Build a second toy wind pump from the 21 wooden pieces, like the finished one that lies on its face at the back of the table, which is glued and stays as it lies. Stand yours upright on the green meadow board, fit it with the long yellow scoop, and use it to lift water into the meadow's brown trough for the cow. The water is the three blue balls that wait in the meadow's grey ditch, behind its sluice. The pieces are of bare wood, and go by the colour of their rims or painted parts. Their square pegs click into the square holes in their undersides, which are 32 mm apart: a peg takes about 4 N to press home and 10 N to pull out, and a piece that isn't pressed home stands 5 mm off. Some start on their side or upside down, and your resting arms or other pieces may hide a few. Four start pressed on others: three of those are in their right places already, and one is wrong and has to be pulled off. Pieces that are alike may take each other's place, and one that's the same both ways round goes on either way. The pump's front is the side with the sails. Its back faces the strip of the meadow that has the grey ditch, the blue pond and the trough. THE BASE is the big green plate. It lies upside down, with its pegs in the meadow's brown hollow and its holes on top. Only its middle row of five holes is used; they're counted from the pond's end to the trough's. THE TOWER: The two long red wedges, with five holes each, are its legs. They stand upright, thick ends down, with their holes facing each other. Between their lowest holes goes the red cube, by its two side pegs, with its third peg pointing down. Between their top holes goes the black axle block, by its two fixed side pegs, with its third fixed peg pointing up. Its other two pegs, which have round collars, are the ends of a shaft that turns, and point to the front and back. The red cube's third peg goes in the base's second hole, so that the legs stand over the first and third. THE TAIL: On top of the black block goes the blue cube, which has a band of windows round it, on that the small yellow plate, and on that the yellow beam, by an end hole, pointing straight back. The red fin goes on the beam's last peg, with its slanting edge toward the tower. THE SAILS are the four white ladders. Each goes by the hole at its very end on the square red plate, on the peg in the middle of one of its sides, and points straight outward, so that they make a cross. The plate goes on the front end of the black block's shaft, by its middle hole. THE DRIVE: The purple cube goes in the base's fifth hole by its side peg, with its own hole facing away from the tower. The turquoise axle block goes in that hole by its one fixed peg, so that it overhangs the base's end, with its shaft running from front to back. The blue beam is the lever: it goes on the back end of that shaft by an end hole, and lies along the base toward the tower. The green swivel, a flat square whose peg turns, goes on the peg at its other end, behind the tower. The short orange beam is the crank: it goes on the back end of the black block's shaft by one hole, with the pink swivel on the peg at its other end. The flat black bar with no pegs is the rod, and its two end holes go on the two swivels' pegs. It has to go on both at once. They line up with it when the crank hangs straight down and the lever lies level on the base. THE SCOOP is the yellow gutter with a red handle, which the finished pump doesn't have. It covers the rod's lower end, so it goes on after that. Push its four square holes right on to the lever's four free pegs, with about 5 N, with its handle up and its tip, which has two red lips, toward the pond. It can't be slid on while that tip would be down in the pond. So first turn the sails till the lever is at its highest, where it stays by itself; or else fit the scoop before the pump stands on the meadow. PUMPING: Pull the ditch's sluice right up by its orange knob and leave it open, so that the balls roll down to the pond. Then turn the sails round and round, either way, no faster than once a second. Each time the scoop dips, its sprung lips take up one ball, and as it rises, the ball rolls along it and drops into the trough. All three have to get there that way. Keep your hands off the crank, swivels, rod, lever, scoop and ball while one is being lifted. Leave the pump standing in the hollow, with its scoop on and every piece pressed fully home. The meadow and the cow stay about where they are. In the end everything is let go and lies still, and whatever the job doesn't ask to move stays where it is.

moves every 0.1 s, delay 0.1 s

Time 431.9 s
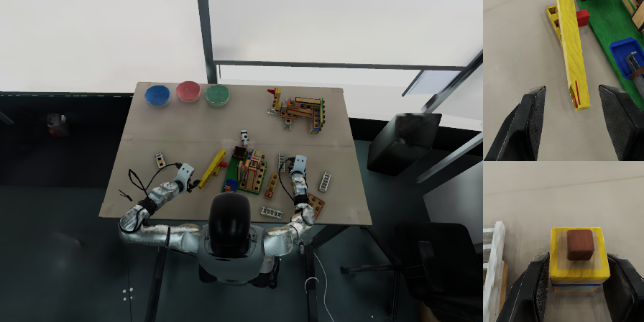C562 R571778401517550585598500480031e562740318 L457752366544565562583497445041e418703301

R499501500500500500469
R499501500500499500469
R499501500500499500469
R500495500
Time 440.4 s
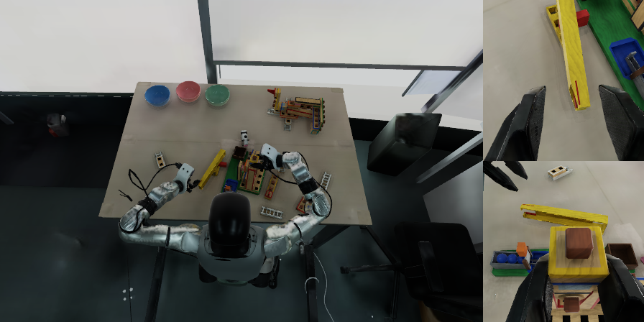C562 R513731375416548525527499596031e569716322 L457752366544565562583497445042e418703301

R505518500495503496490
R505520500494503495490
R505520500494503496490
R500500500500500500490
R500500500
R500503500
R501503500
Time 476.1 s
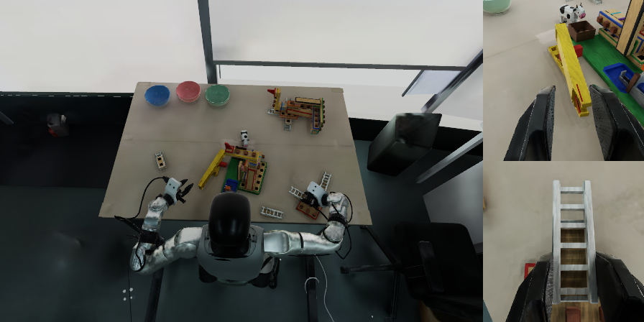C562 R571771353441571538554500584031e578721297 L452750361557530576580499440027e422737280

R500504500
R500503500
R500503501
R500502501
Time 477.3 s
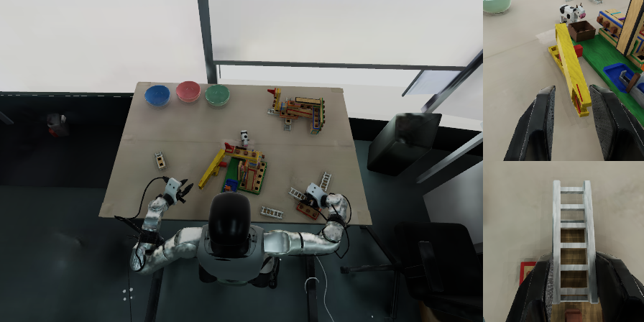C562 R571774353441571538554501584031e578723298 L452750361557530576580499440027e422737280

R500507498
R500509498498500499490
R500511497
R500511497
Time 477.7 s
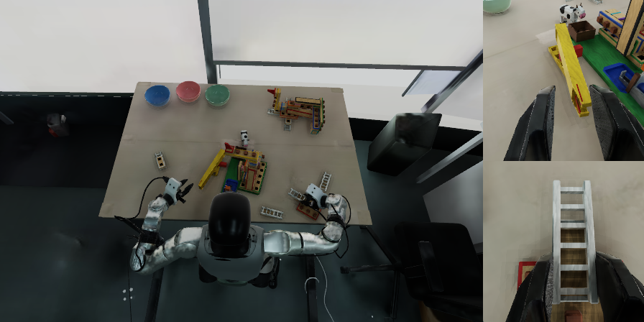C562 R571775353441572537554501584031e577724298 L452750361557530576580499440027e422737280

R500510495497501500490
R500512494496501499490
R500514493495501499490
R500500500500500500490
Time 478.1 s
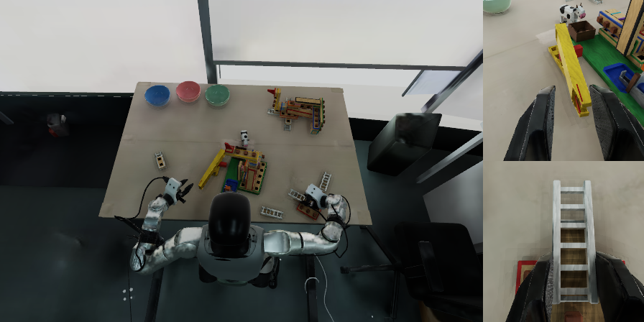C562 R571775353441572537553500585031e577724298 L452750361557530576580499440027e422737280

R500500500
hold
R500502499
R500502499499500500523
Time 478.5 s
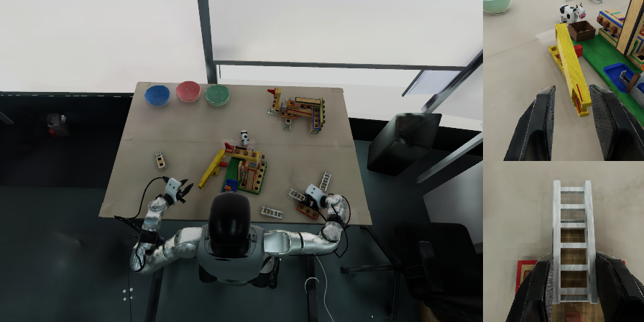C562 R571775353441572537553500585031e577724298 L452750361557530576580499440027e422737280

R501502499499501500523
R501502499499500500519
hold
hold
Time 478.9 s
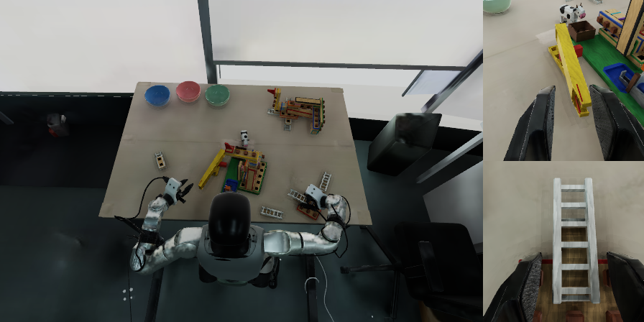C562 R571776352441572537553500585051e577724298 L452750361557530576580499440027e422737280

hold
hold
R503488498
R506477496
R492461501502499498500
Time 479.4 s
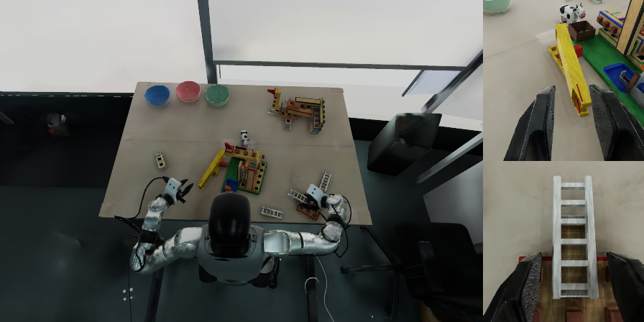C562 R573774351443574536554501584051e578720298 L452750361557530576580499440027e422737280

R475450509504497497500
R459448514504496496500
R451451517503496496500
R449453516503496495500
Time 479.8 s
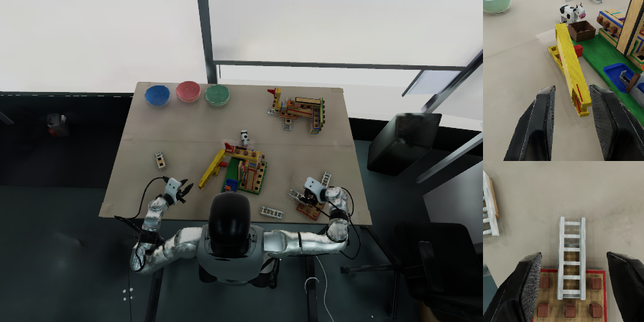C562 R564757355447577536550494586051e578708296 L452750361557530576580499440027e422737280

R451454516503496495500
R452456514502496494460
R455458513501497492460
R459461512500498489461
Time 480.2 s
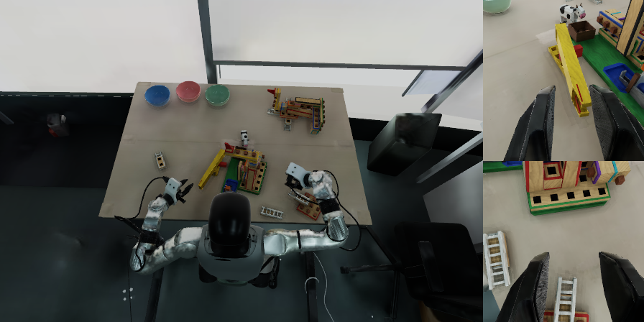C562 R545738363449577537543485589020e576704303 L452750361557530576580499440027e422737280

R464466511499500489479
R465468512498501489500
R465468513498501489500
R464467515499501490500
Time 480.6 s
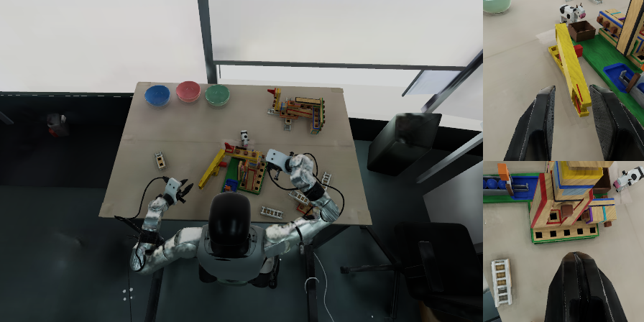C562 R528723367456583535535480591000e569701319 L452750361557530576580499440027e422737280

R464467516500501490500
R475479513500502493500
R488490510500502495500
R496497506
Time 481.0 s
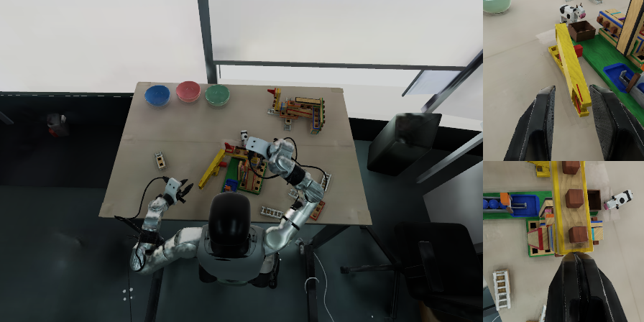C562 R518715372464587534534478591000e557692328 L452750361557530576580499440027e422737280

R493494504e493488498
R491493503503499499500e493487497
R489495502501498499500
R492497502
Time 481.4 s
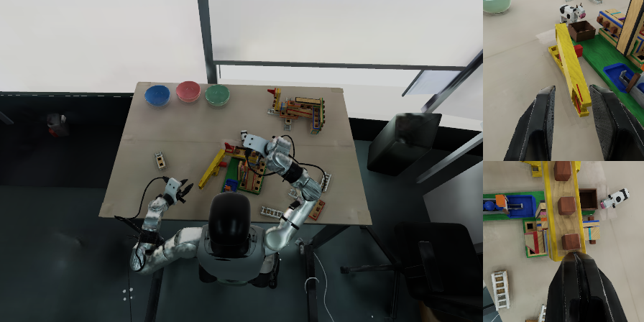C562 R517714373466587535534476591000e555689328 L452750361557530576580499440027e422737280

R494496501
R496496500
R496496500
R496496500
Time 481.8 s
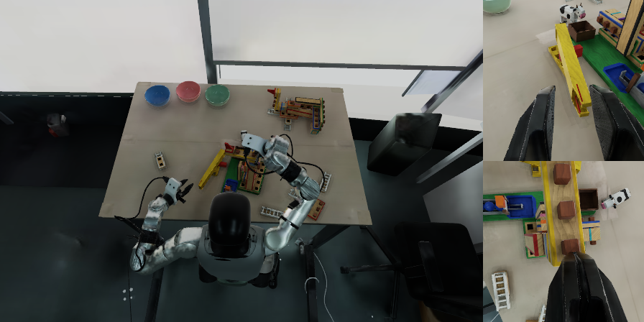C562 R516714374466587535534477591000e554689328 L452750361557530576580499440027e422737280

R496496500
R497497500
R498498500
R499498500
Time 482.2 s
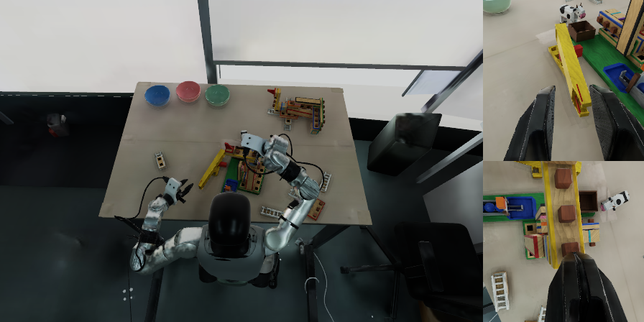C562 R515714374466587535533476591000e554688329 L452750361557530576580499440027e422737280

hold
hold
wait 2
R501501500501499501500
R502502501502499501500
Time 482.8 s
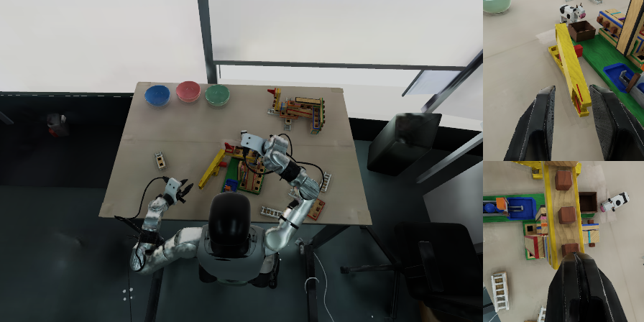C562 R515713374465587536533476591000e554688329 L452750361557530576580499440027e422737280

R501503501
R500504500
R500504499
R500505499
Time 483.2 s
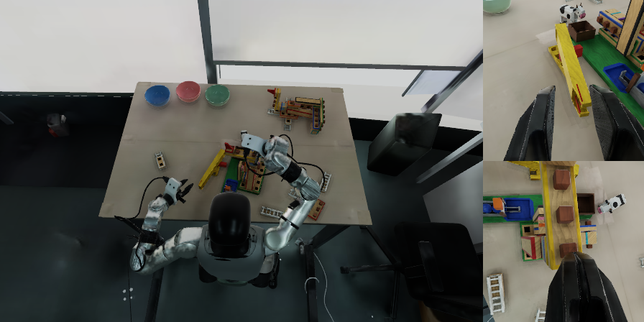C562 R515714374465586537532473591000e555689328 L452750361557530576580499440027e422737280

R501505499
R501506499
R500500500500500500500
hold
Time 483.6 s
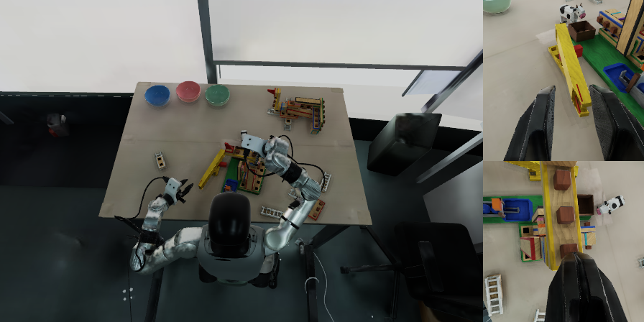C562 R515714374464585538532473591000e555690328 L452750361557530576580499440027e422737280

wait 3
R500502500
R500502499
R500504499
R500506499499500500500
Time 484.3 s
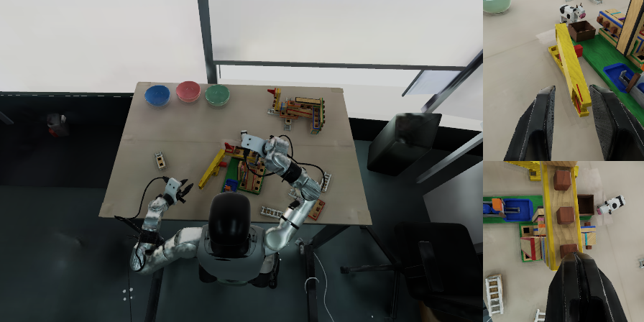C562 R515714374465585538531472591000e555690328 L452750361557530576580499440027e422737280

R501508499
R502509498497500500500
R502511497496500500500
R501513497495500499500
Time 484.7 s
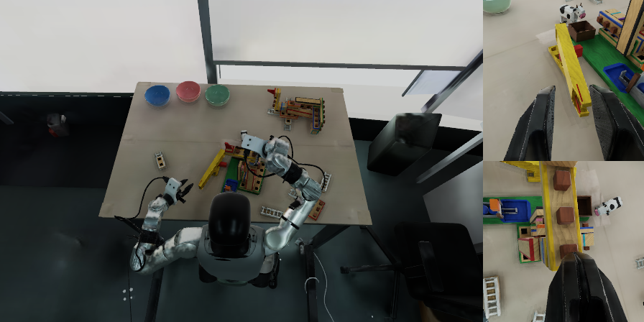C562 R515714374464585539532472591000e556690328 L452750361557530576580499440027e422737280

R501511497496500499500
R501509498496500499500
R501509498496500499500
R501508499497501500500
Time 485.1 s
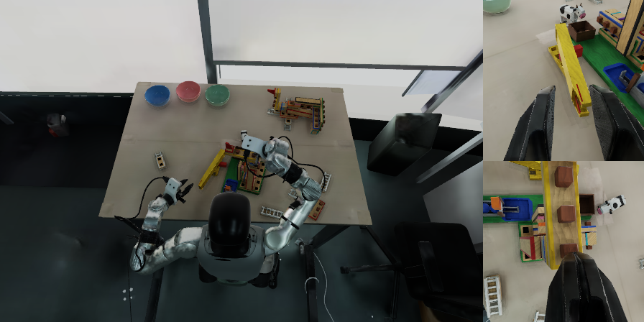C562 R516716374465586538531473591000e556690328 L452750361557530576580499440027e422737280

R501506499e501498498
R500506498e501498498
R501507498497500499500
R500506498497500499500
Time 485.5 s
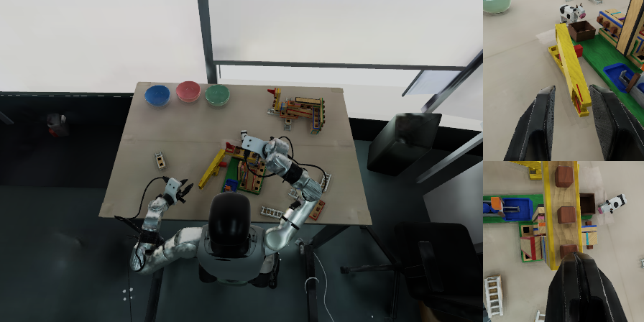C562 R516716374464585538532473591000e556690328 L452750361557530576580499440027e422737280

R501506499
R501506499
R508498499499504501500
R515491500501508502500
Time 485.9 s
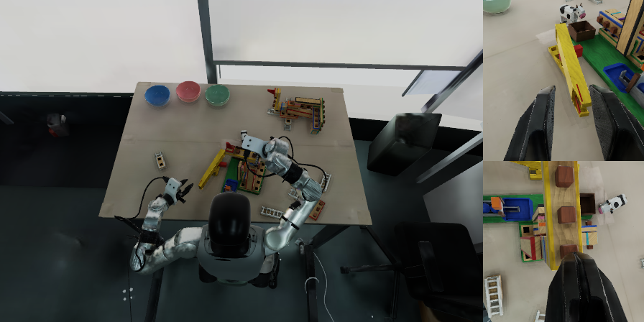C562 R516716374464586538532473591000e557690327 L452750361557530576580499440027e422737280

R525499500502514504500
R532507501504518505500
R522508499503512504500
R520507499503512503500
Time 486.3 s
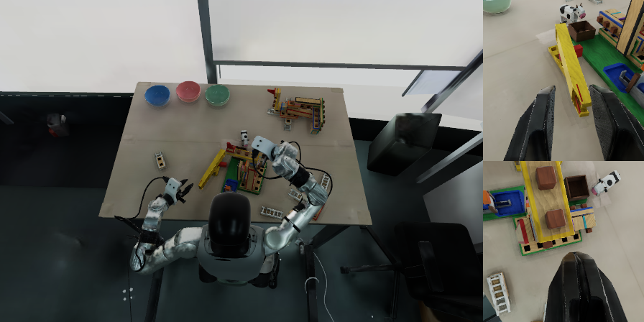C562 R526719373468584544550475583000e562693325 L452750361557530576580499440027e422737280

R525510501504515504500
R522509500503513504500
R522507500504513504500e514509487
R526509501505516504500e516510484
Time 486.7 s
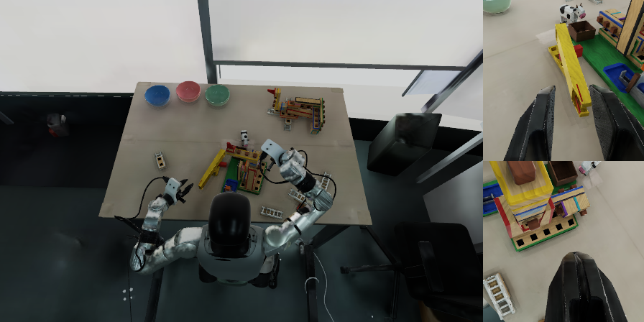C562 R534723374474582551563475573000e567699322 L452750361557530576580499440027e422737280

R521510499503512504500
R519510499503512505540
R526511501505515504540
R521508500504512504540
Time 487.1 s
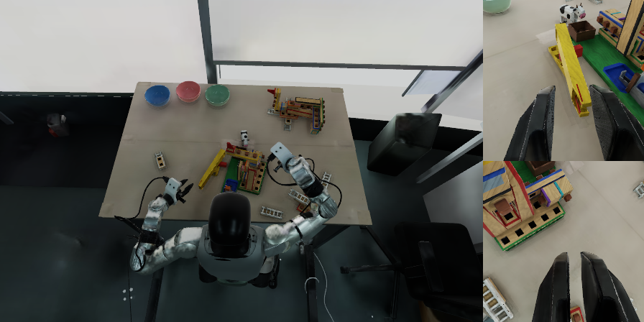C562 R544731373480581556578478559029e571702317 L452750361557530576580499440027e422737280

R521504501505513504524e511500479
R526507502506515504511e512496473
R521511500503513505500
R518512501503512505500
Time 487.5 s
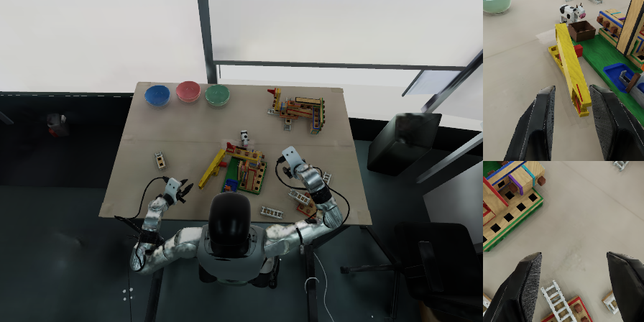C562 R554736372488578561587479544052e575704310 L452750361557530576580499440027e422737280

R524510503505515505500
R522507503505513504500
R521505504506513505500
R526508505506516505500
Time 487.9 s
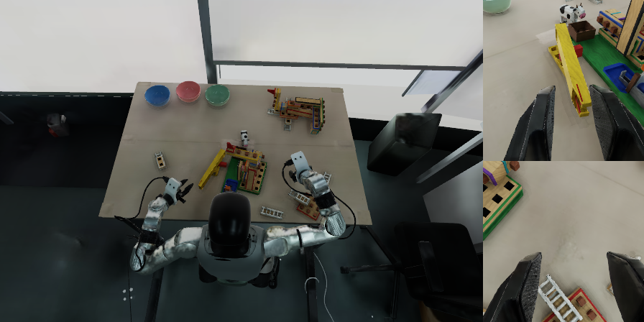C562 R561741372494576564594482530052e577705304 L452750361557530576580499440027e422737280

R523507503505514504500
R522505506506514504500
R528508505506516504500
R525507503504514504500
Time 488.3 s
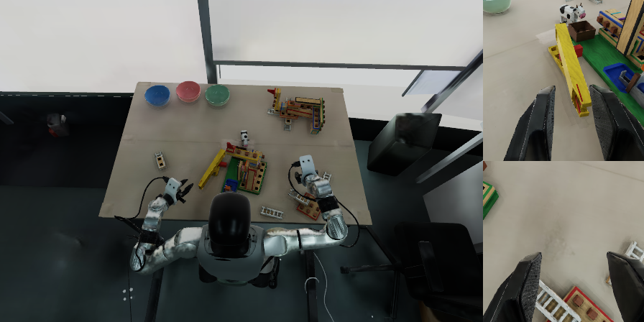C562 R571748371502575566598486512052e577704300 L452750361557530576580499440027e422737280

R526508504505515504500
R530511504505518504500
R527510502503515503500
R527510503504515503500e503514499
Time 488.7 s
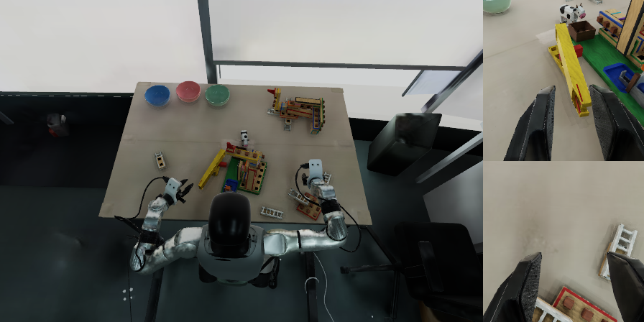C562 R579753372511573568599491494052e578707298 L452750361557530576580499440027e422737280

R532514502503517503500e503520499
R528508503504515502500
R531503506505515501500
R531509504504516501500
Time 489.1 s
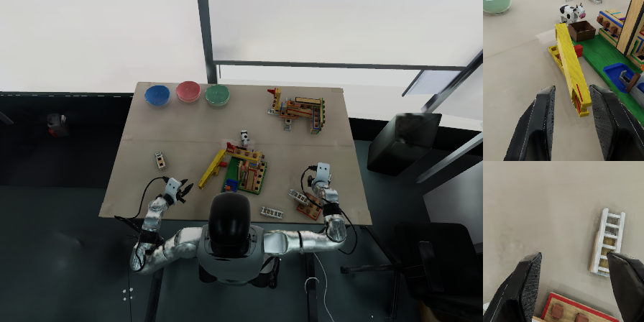C562 R587759371518572567597497477052e578713298 L452750361557530576580499440027e422737280

R530512502503515501500
R524511503502511500500
R519510503502508499500e498517504
R515509504501506499500e498517504
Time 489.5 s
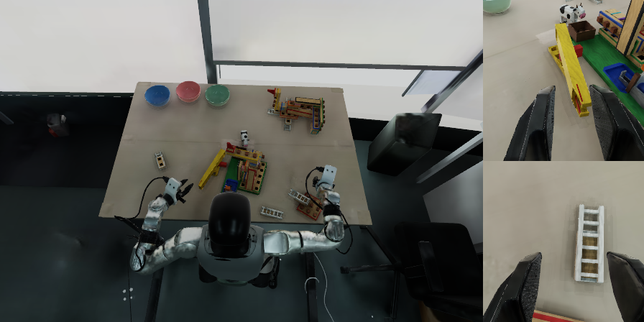C562 R595766372525572565593501463052e578718300 L452750361557530576580499440027e422737280

R513505502501505498500
R512501503501504498500
R509501503502503499500
R509500503502503499500
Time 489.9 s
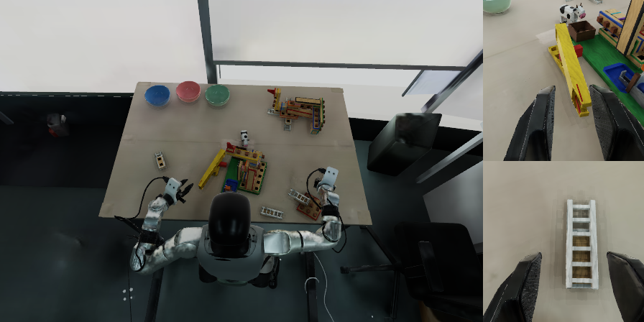C562 R598770372528572564591501459052e577723301 L452750361557530576580499440027e422737280

R508501502501502499500
R507501503501502499500
R506500503
R505497502
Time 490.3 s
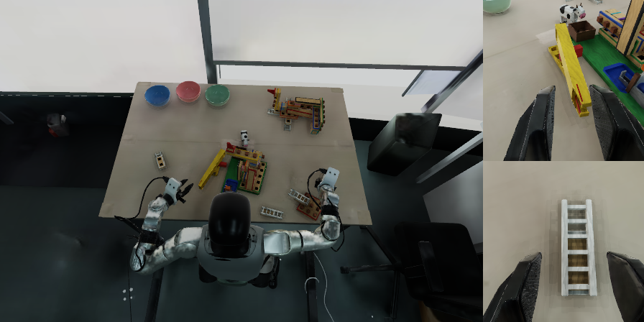C562 R599773373529572563590501457052e577724302 L452750361557530576580499440027e422737280

R504495501
R503494501
R503494502
R503494501
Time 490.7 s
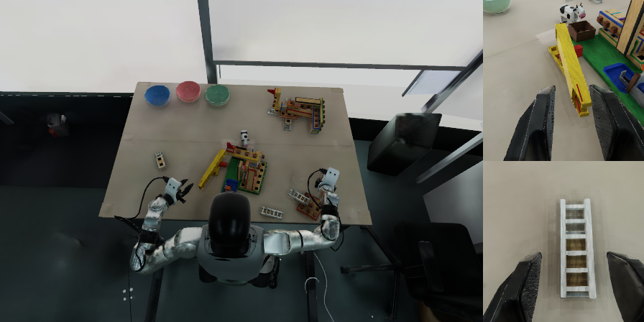C562 R600772373529572563590501457052e576725303 L452750361557530576580499440027e422737280

R502495501
R501497501
hold
hold
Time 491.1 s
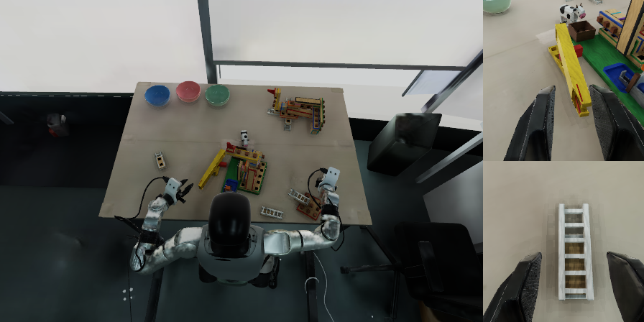C562 R600771373530571564590500457052e576725303 L452750361557530576580499440027e422737280

hold
R504509505501500499500
R507518510
R508522510
R508521506499500497500
R506517503498500497500
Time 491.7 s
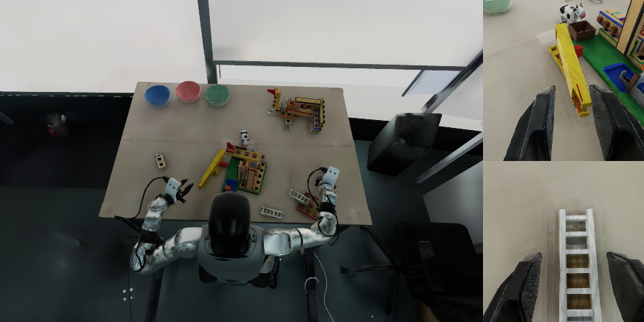C562 R602777377530570565590501457052e574728307 L452750361557530576580499440027e422737280

R504514503
R503509501
R501505499
R499503500500499500460
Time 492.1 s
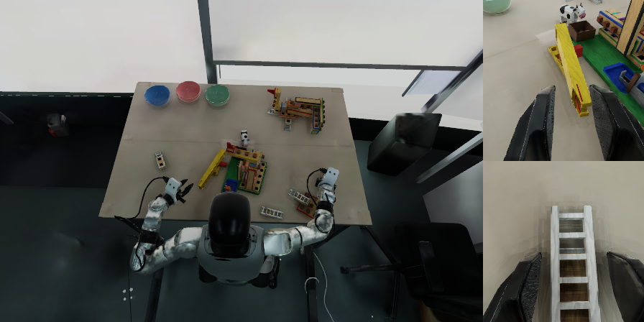C562 R604780377532570564590499456052e573729310 L452750361557530576580499440027e422737280

R498502500500499500460
R498502500499499500461
R498503499499499500470
R498503499499499500470
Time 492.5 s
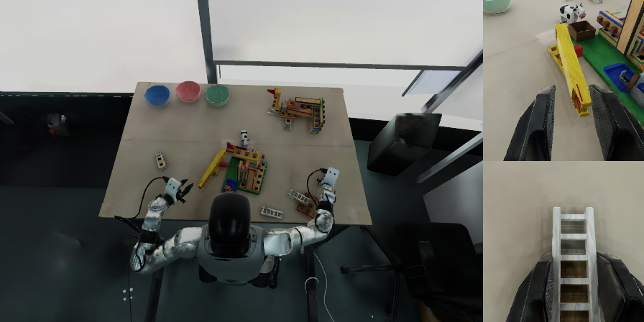C562 R604780378532570564590499456031e573729310 L452750361557530576580499440027e422737280

R498503499499500500470
R498497499
R498491499
R498483500
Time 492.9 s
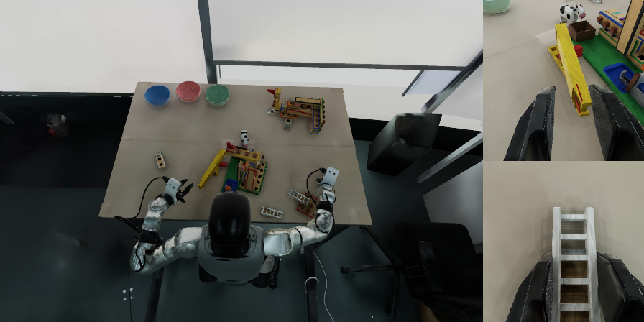C562 R603780377531571563591498458031e573729309 L452750361557530576580499440027e422737280

R501474501
R501480502
R499489502
R500495502
